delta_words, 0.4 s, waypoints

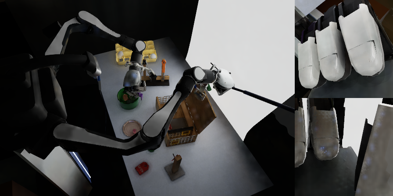R 289 784 652, -13 77 62, -99 -7 -12, 39, tips 33 104 70, 35 40 76, 22 72 5, 35 72 -11, 51 70 -24. L -50 912 718, -21 98 6, -30 0 -95, 20, tips 37 -94 71, 37 -47 72, 19 -71 12, 34 -70 -2, 41 -78 -26. Camera 1023, 0 80 60, 100 0 0

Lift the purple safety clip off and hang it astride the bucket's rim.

R right 0 tipnear 1 ccw 1 close 3t500500500i500500500r500500500 L right 1 down 7 cw 1 tipright 1 close 17t500500500
